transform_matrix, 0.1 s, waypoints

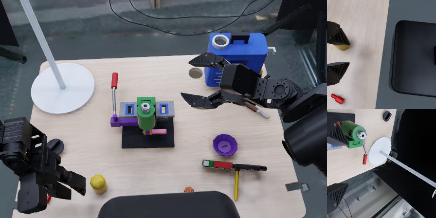R 503 -88 271, 53 68 -51, 83 -30 48, 73. L 303 213 82, -4 -31 -95, -12 95 -30, 34. Camera 19 0 906, 54 -3 -84, -5 -100 0
right matrix: -0.172 0.828 0.534 0.503 0.675 -0.296 0.676 -0.088 0.718 0.477 -0.508 0.271; gripper: 0.073
left matrix: -0.992 -0.120 -0.042 0.303 -0.101 0.946 -0.308 0.213 0.077 -0.302 -0.950 0.082; gripper: 0.034

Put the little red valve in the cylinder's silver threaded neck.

right matrix: -0.002 0.887 0.461 0.483 0.492 -0.400 0.773 -0.117 0.870 0.229 -0.436 0.230; gripper: 0.074
left matrix: -0.991 0.127 -0.037 0.305 0.132 0.981 -0.146 0.264 0.018 -0.149 -0.989 0.081; gripper: 0.035
